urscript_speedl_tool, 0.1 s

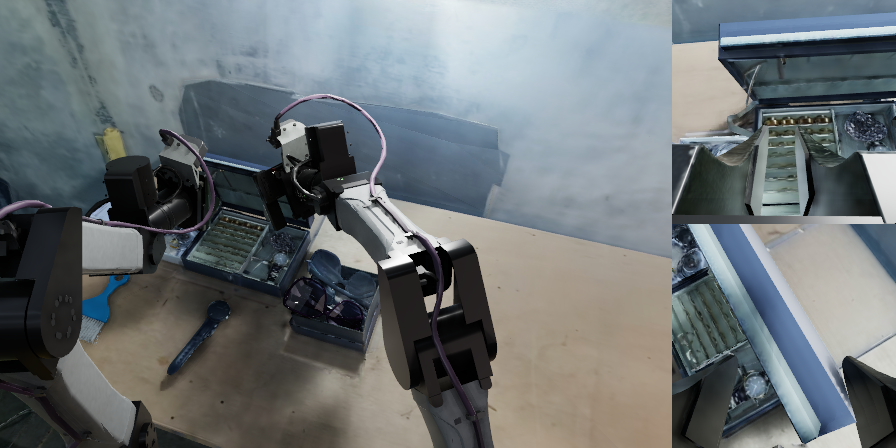R -88 597 627, -57 51 64, 76 2 65, 87. L -229 581 619, 34 28 90, 93 7 -37, 22. Camera 717, 0 72 69, 100 0 0

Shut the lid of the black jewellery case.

speedl(in_tool([-0.050, -0.075, -0.002, 0.11, -0.11, -0.09]), a=5) # right
rq_move(0) # right
speedl(in_tool([0.006, -0.001, -0.002, 0.04, 0.03, -0.02]), a=5) # left
rq_move(192) # left
